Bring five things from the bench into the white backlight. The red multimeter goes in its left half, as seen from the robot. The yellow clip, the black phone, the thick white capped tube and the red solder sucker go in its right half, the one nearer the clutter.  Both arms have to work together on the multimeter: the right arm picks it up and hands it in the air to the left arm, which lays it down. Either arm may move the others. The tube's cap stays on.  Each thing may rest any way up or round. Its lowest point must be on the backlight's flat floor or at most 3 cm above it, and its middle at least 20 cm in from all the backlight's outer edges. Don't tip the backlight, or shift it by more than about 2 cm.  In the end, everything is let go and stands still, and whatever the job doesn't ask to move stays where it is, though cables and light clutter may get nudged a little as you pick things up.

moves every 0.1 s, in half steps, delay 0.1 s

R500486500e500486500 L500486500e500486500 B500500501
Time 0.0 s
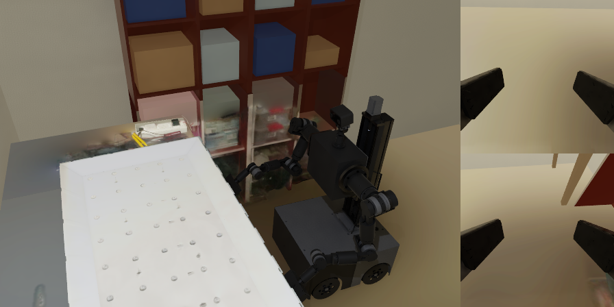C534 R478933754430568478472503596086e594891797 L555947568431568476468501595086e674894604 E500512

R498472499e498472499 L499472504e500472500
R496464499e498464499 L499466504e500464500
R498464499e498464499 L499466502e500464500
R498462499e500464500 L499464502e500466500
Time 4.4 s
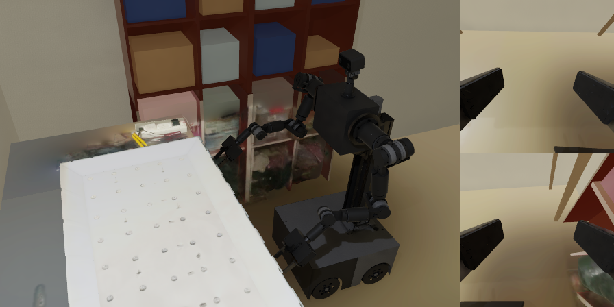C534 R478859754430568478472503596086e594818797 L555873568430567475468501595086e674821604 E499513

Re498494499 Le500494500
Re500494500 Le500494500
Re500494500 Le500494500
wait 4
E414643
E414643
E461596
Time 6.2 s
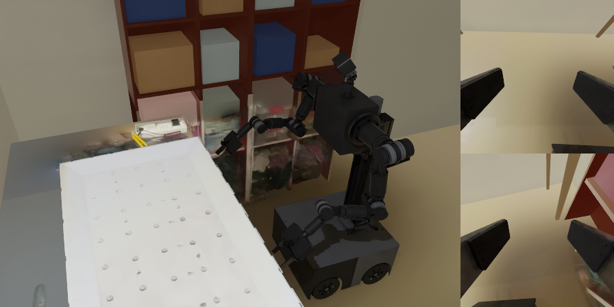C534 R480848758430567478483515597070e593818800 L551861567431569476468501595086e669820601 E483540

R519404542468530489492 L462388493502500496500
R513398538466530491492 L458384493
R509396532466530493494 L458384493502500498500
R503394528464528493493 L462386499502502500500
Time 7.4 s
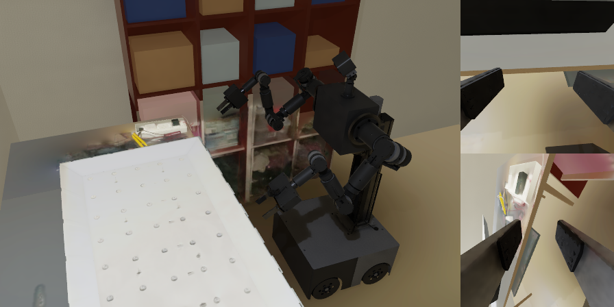C534 R483781777425561475546576546039e559798787 L529787572424562482477499597086e622797588 E483540

R496404520470524495500 L472382521498508510500
R496428516478518496500 L474390519498506510500
R498446512484512498500 L476396517498506510500
R500470506490506500500e488482522 L482420514498506508500
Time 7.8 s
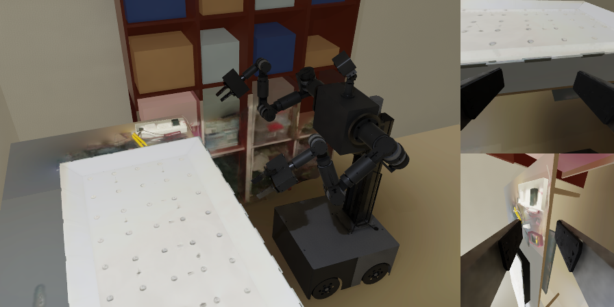C534 R482763781423558474554581521038e548784783 L523764576418556486482500598086e611784587 E483540

R500492500e499502530 L486440510500504508500
L492470506
L498492502
hold
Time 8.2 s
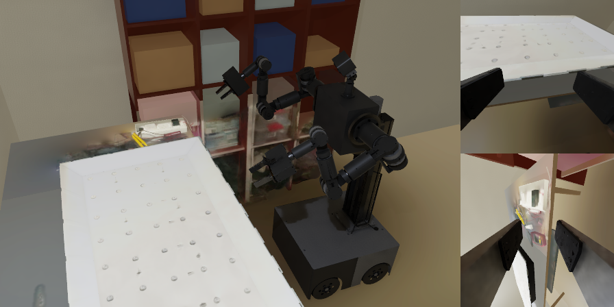C534 R482761781423558474555581518038e546782786 L520753578416552487485500599086e607777586 E483540

hold
B503504500
B506507500
B510511500
B512514500
B513515500
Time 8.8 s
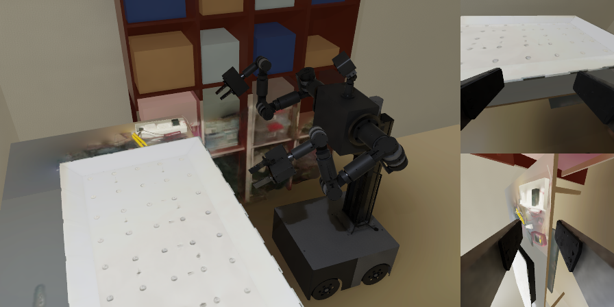C534 R481761780423558474555581518038e546782784 L520753576416552487485500599086e607777585 E483540

B513515500
B513515500
B513514500
B513514500
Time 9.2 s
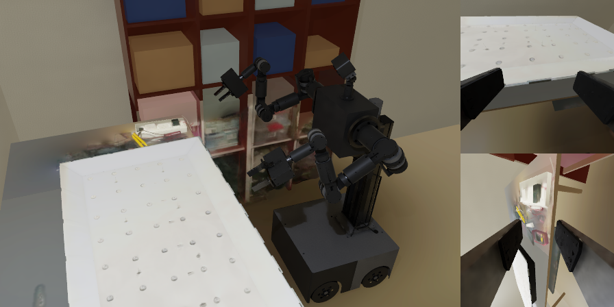C534 R479761775423558474555581518038e544782780 L518753571416552487485500599086e605777580 E483540

B513514500
B513515500
B513515500
B513515500
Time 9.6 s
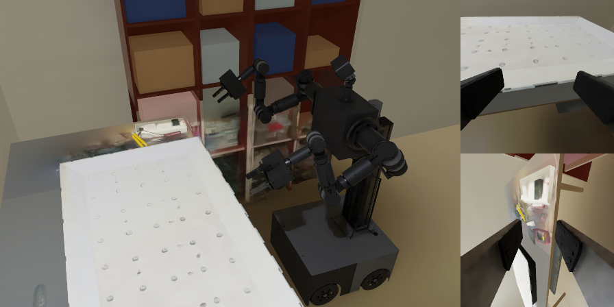C534 R478761770423558474555581518038e542782775 L516753567416552487485500599086e603777575 E483540

B513515500
B513515500
B513515500
B513515500
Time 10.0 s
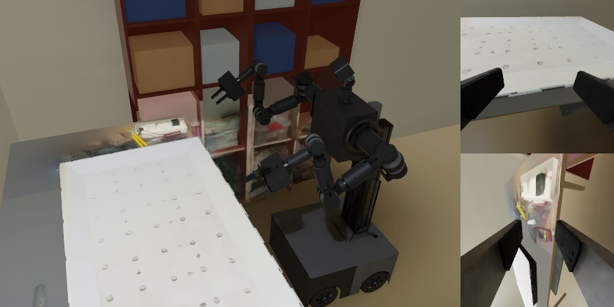C534 R476761765423558474555581518038e540782770 L514753562416552487485500599086e601777571 E483540

B513514500
B514514500
B513514500
B513515500
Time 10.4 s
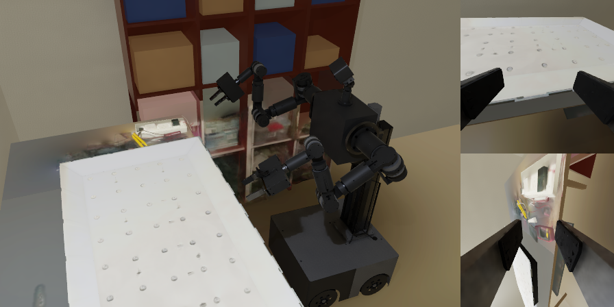C534 R474761761423558474555581518038e538782766 L512753557416552487485500599086e599777566 E483540

B513515500
B513515500
B513515500
B513515500
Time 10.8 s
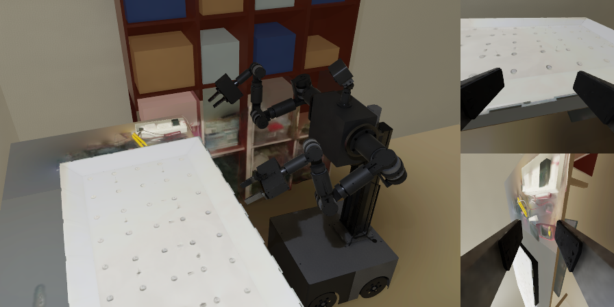C534 R472761756423558474555581518038e536782761 L510753553416552487485500599086e597777561 E483540

B513514500
B514514500
B514514500
B513515500
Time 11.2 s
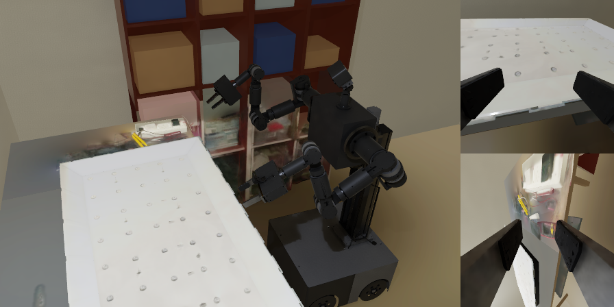C534 R470761751423558474555581518038e534782756 L508753548416552487485500599086e595777556 E483540

B513515500
B513515500
B513515500
B513515500
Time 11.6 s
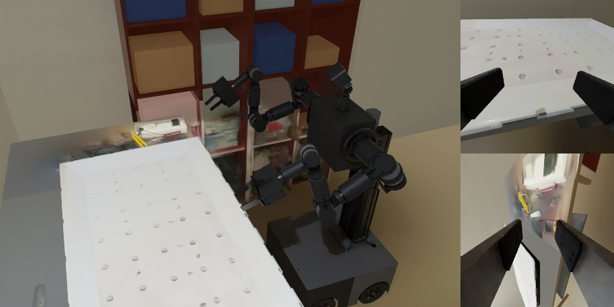C534 R468761747423558474555581518038e532782751 L506753543416552487485500599086e593777552 E483540

B513515500
B513515500
B513514500
B513514500
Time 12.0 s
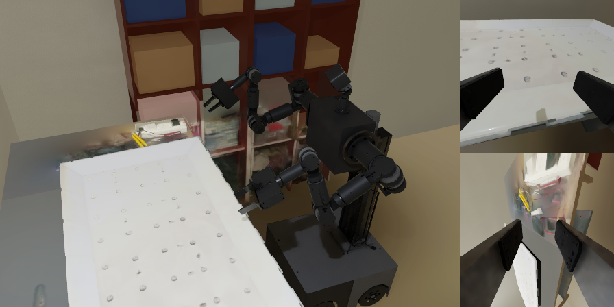C534 R466761742423558474555581518038e530782747 L504753538416552487485500599086e591777547 E483540

B513514500
B513515500
B513515500
B513515500
